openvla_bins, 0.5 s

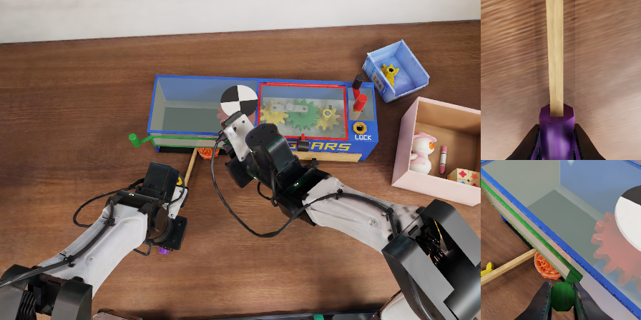R -21 -28 831, -55 -34 76, 74 -63 25, 16. L -157 163 863, 3 33 94, 97 22 -11, 20. Camera 885, -1 -37 -93

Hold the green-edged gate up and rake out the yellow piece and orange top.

128 128 128 128 128 128 28 116 157 118 131 133 140 20
